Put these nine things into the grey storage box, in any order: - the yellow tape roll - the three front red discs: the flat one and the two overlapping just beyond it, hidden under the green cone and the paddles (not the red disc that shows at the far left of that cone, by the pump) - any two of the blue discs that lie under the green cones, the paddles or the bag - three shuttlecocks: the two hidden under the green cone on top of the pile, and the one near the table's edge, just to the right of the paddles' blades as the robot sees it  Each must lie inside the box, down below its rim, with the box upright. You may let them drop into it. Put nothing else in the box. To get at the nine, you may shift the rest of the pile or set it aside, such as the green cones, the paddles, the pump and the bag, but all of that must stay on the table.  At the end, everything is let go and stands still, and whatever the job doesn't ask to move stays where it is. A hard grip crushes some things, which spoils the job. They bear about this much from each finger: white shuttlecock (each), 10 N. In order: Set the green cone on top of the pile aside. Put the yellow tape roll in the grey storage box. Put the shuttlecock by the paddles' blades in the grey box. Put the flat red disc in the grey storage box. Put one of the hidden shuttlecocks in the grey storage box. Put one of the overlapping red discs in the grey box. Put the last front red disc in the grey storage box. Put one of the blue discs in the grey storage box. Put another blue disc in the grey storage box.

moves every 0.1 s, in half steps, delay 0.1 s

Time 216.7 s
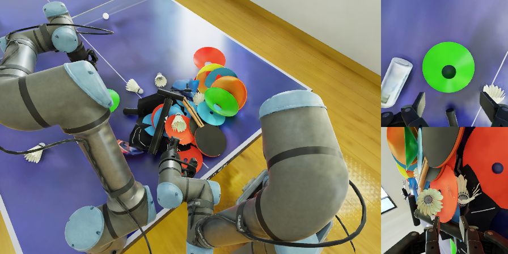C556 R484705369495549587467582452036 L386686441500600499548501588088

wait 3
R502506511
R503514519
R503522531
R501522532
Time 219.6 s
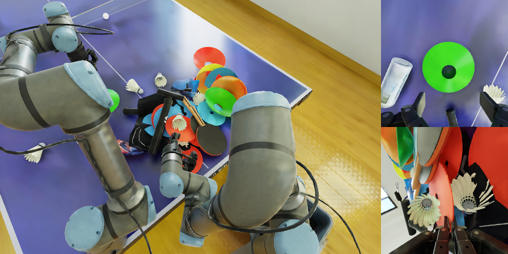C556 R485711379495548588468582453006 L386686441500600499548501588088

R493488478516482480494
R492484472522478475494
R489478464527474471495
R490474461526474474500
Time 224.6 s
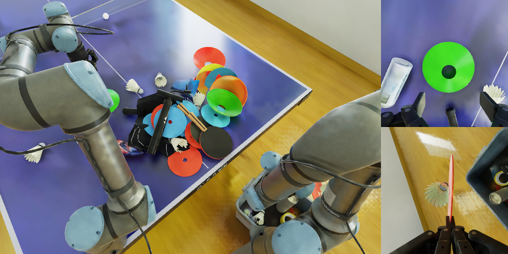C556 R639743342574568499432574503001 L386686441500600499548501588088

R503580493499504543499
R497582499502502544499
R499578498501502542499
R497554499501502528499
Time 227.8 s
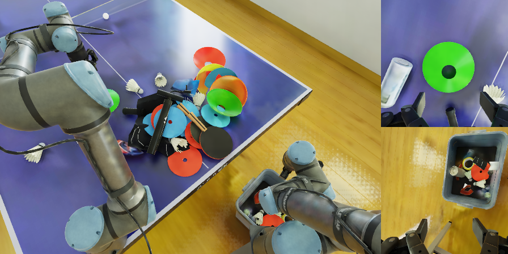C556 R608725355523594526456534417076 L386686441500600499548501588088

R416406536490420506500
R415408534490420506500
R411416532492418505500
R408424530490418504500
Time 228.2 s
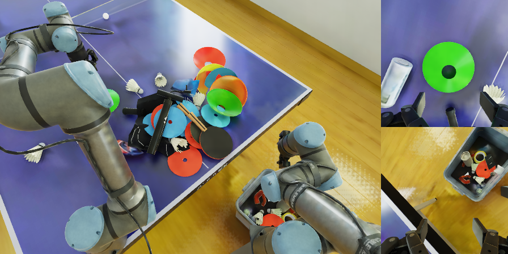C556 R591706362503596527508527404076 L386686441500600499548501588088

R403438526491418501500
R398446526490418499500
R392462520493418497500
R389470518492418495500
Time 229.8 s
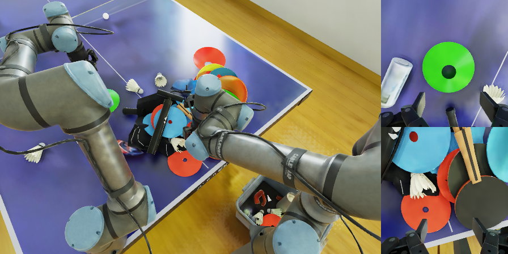C556 R507702370496600501586503551076 L386686441500600499548501588088

R423512501499452491500
R448508500499468494500
R478504499499486498500
R488502500500494500500
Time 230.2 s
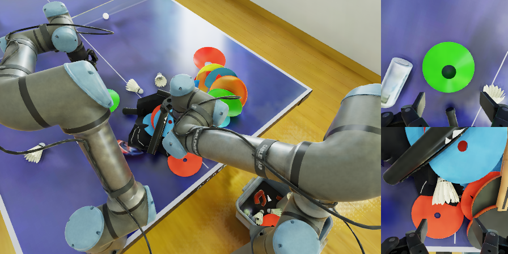C556 R496704371500600500571500570076 L386686441500600499548501588088

hold
hold
hold
hold
R489512509500498500480
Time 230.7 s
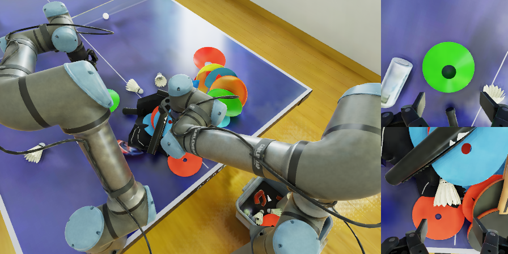C556 R496704371500600500571500570076 L386686441500600499548501588088

R480524517500496500480
R464548532500492500482
R456560539500492500500
R467564530500494500500
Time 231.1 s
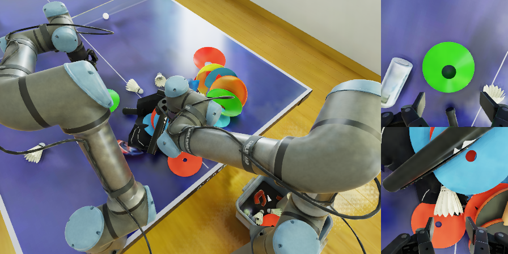C556 R491711375500600500568500573056 L386686441500600499548501588088

R482554516
R498550504
R499552503
R503548501
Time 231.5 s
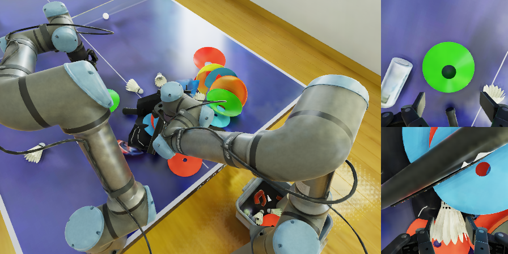C556 R488721377500600500568500574056 L386686441500600499548501588088

R501544502
R503526501
R503512501
hold
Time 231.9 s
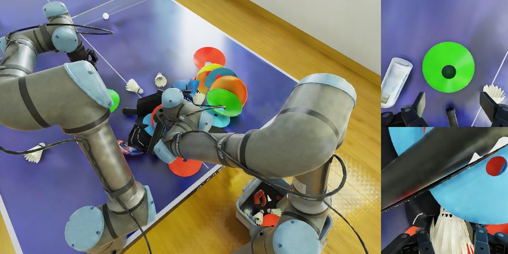C556 R488726377500600500568500574056 L386686441500600499548501588088

hold
R500500500500500500485
R500500500500500500485
R500500500500500500487
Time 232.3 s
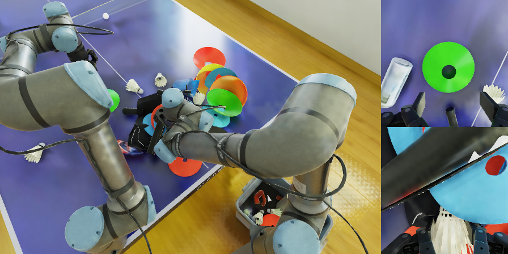C556 R488726377500600500568500574041 L386686441500600499548501588088

hold
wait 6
R509496492
R517494485
R526480477
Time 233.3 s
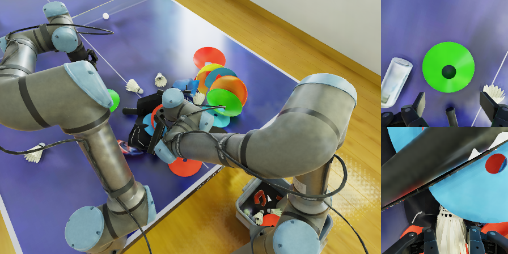C556 R491725376500600500568500574041 L386686441500600499548501588088

R526468474
R523444476
R519428481
R511436488
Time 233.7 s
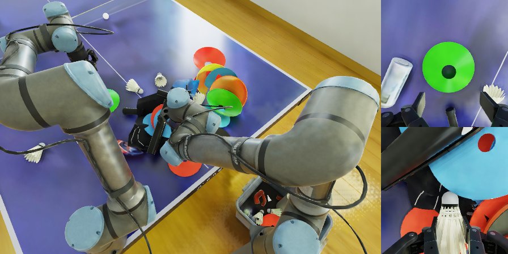C556 R495717372500600500568500574041 L386686441500600499548501588088

R506452494
R501478497
R497488499
hold
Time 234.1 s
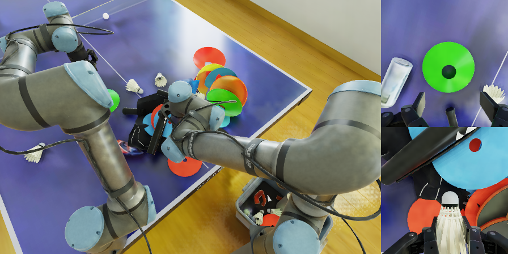C556 R496711371500600500568500574041 L386686441500600499548501588088

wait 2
R513496499
R529492498500502500500
R576486497500508500500
R607480497500512500500
R639474493500514500500
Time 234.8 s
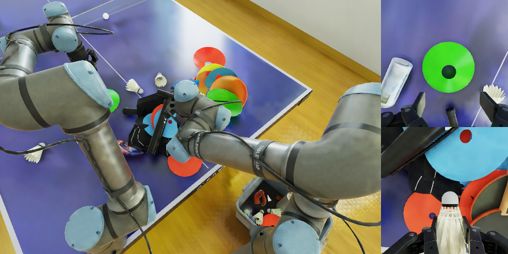C556 R507709370500600500571500571041 L386686441500600499548501588088

R647470493500514500500
R654468493500514500500
R652468494500514500500
R653472491500514500500
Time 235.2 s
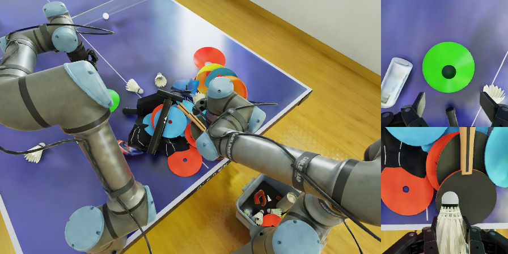C556 R534703369500600500576500564041 L386686441500600499548501588088

R653474491500516500500
R655486488500516500500
R654494486500516500500
R653518480500516500500
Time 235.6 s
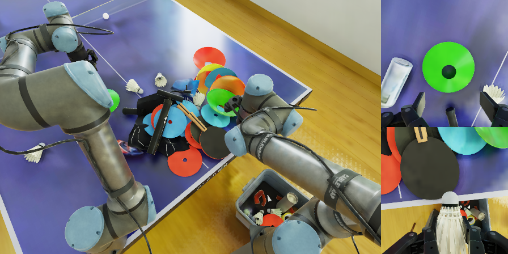C556 R562700367500600500582500557041 L386686441500600499548501588088

R648532476500518500500
R639558469500518500500
R632572466500518500500
R618594462499516498500
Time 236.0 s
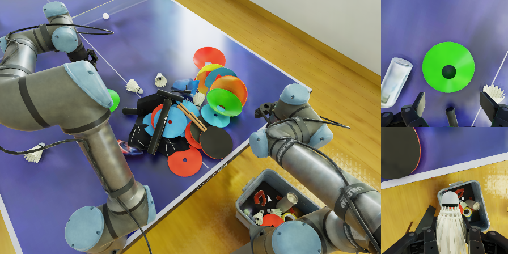C556 R588709362500600501588500547041 L386686441500600499548501588088

R608604458499516498500
R598614457500516500500
R596618457498516501500
R591620457498514501500
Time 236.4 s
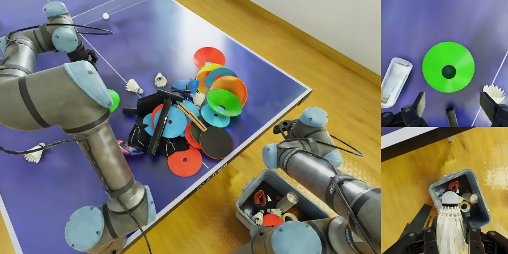C556 R607729355500600501593500538041 L386686441500600499548501588088

R590620455498514501500
R590620455500516500500
R592620454500516500500
R584612457500514500500
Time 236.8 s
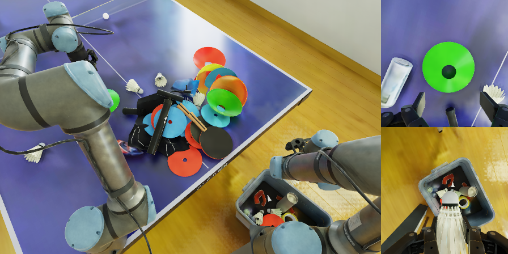C556 R623750347500600501596500528041 L386686441500600499548501588088

R580604459500512500500
R556576469498510501500
R539552480500506500500
R516522492500502500519
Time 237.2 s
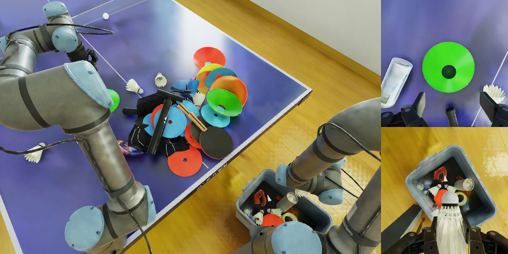C556 R635766341500600500598500522042 L386686441500600499548501588088

R507510496500500500519
R500500500500500500517
hold
hold
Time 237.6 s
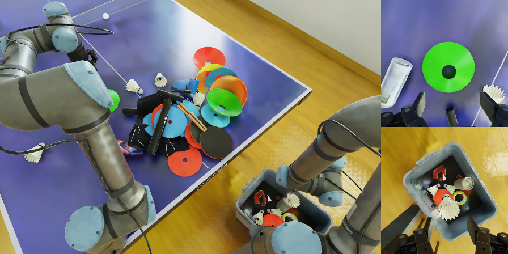C556 R636767341500600501598500522060 L386686441500600499548501588088

hold
hold
hold
hold
